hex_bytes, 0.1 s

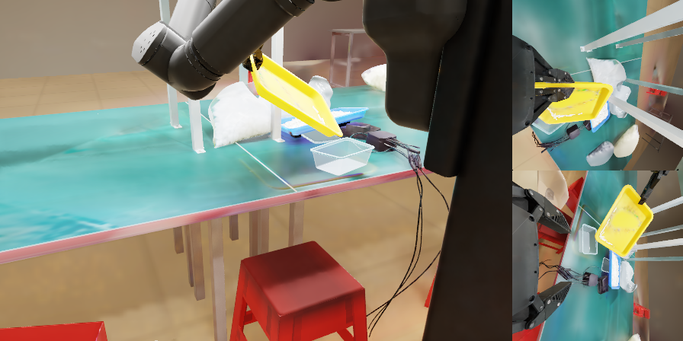R 481 235 1027, -54 58 61, 76 4 65, 108. L -9 142 1119, 13 72 69, 97 -24 7, 11. Camera 448, 0 38 92, 100 0 0

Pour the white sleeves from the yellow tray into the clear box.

80080080080080080000084785480080981187FFFF
